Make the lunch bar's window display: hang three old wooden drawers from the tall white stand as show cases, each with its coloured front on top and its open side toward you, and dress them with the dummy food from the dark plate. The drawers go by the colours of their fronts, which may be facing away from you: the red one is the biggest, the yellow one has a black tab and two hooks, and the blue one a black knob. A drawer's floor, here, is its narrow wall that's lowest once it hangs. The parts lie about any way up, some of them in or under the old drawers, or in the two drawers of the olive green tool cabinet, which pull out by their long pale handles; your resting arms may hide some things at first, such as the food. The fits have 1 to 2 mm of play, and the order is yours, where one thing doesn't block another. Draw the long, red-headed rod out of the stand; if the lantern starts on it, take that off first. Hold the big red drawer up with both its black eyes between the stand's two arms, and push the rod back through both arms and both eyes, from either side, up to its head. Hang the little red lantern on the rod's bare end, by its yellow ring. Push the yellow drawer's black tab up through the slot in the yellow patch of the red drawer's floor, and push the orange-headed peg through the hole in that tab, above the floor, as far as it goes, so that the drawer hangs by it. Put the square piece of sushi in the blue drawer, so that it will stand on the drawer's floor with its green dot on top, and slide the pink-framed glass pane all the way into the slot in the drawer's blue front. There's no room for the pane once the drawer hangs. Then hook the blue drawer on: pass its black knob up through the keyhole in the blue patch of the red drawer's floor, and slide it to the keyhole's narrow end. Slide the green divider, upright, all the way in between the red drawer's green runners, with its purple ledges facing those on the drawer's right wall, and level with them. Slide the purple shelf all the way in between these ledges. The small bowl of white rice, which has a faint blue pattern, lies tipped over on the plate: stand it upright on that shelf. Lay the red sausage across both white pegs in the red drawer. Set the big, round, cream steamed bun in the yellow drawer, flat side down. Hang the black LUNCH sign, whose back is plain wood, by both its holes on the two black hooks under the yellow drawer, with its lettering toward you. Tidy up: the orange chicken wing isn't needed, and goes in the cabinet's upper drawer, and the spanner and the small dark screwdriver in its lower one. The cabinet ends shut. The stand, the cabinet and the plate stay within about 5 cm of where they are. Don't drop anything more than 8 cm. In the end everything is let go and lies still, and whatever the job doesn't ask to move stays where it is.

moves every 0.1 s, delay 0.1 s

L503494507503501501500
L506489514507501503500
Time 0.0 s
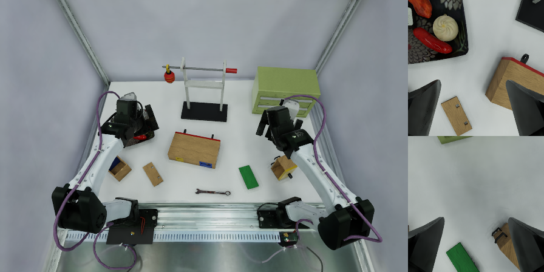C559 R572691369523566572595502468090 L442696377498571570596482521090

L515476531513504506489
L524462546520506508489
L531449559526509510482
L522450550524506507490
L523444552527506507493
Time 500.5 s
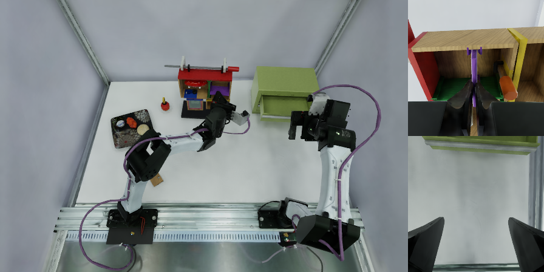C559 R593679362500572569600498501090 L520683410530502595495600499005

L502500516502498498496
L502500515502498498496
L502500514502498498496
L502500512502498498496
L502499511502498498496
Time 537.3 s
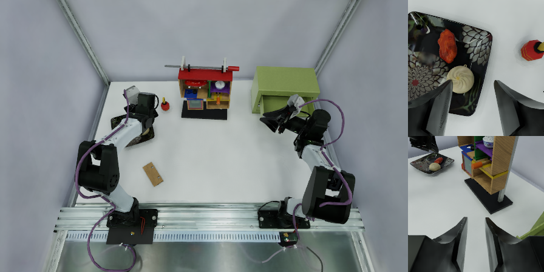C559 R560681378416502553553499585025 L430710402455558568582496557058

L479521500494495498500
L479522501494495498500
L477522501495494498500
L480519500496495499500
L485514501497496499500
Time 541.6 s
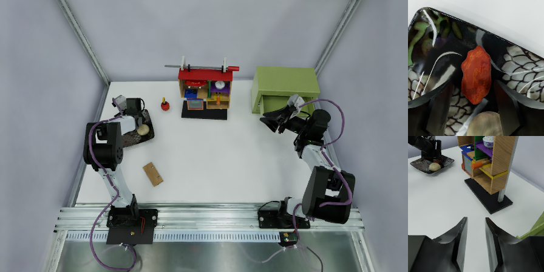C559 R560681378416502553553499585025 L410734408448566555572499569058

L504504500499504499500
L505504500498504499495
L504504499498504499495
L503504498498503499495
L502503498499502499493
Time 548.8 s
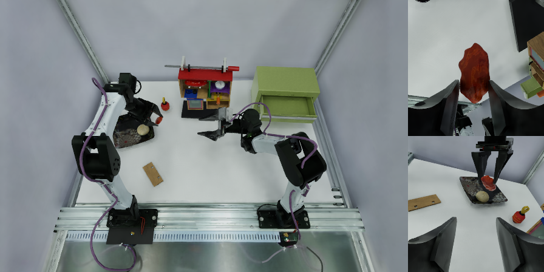C559 R498687369400493503505470595056 L454699387531592524545463581039

R496498505 L542476478487498466500
R496497503 L542475477486498466500
R498498502 L542475475486498465500
L543472475486498465500
L543469475488499465500
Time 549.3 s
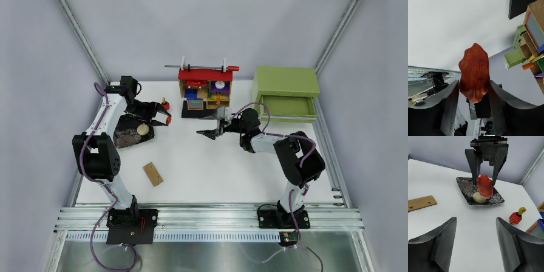C559 R497686370400492505507469595056 L466694383558580516528462588039

L539466478491499467500
L532466481494499471500
L527469483495499474500
L523472484495500477500
L520475484495501480500
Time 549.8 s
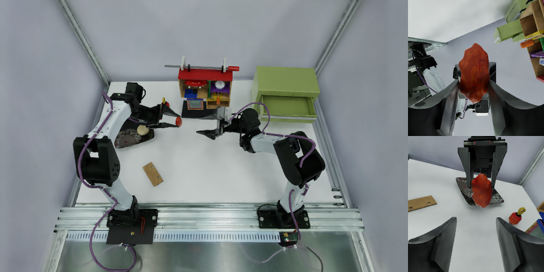C559 R497686370400492505507469595056 L476689379576564512515465592039

L517477485496502482500
L514479485496502483500
L511480485497502485500
L510482484497502486500
L510483482497503487500
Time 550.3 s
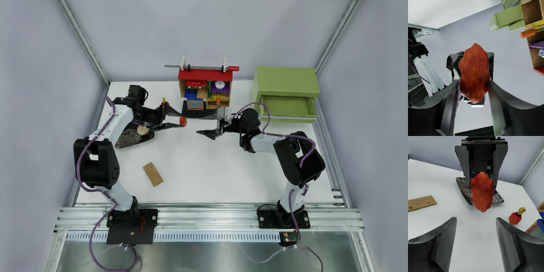C559 R497686370400492505507469595056 L481687377582556511510467594039

L510485481497503488500
L508486483498504489500
L506486486498503490500
L505486487499503491500
L504487487499503491500
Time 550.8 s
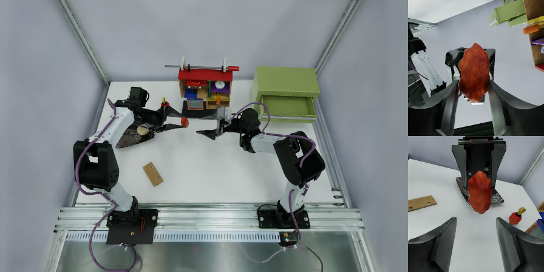C559 R497686370400492505507469595056 L482686376584553511508468594039

L504487486498504491500
L504487486498504492500
L504487488499504492500
L503490490499503494500
L502494492498502495500
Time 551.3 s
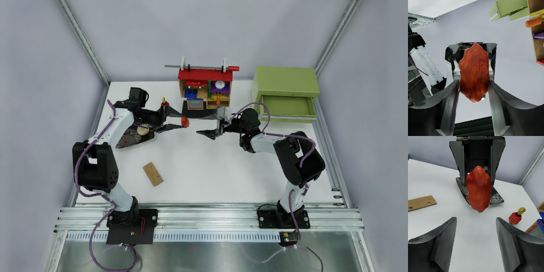C559 R497686370400492505507469595056 L483684374586550510508467594039

L501497496498501497500
hold
hold
hold
L499502501
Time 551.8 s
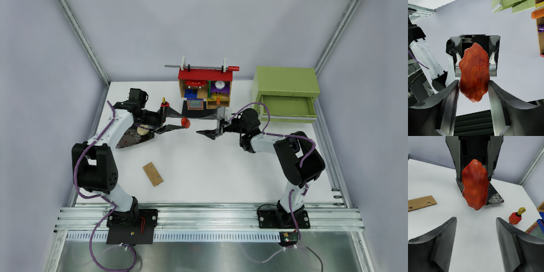C559 R497686370400492505507469595056 L484682373588546508508468594039

L500502501
L500502501
L500502501
L500502501
L500502501
L500502501
R498500500 L500502501
R495500501
R489499501499500499500
R482498501
R478498500
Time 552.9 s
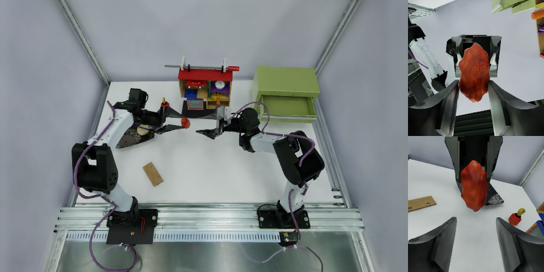C559 R496686370400492504506468595056 L484682373588546508508469595039

R478500501
R484503503498503498500
R487504504498503498500
R489504504498503498500
R489503504499503499500
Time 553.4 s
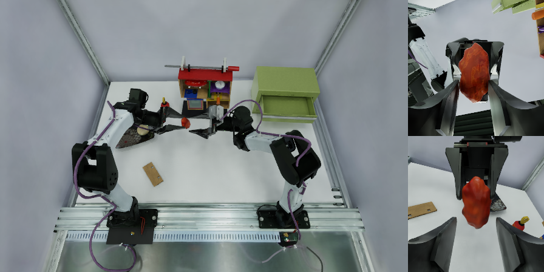C559 R490684370400492502505468595056 L484683373588546508508469595039

R489503503
R489503502
R491503502
R493502502
R494502502
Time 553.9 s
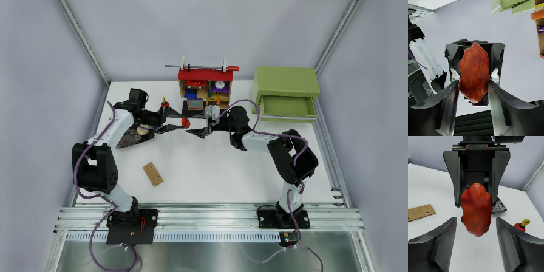C559 R486684370400492503505468595056 L484683373588546508508468595039

R495502502
R495502502
R496503502
R497503502
R497503501499501499495
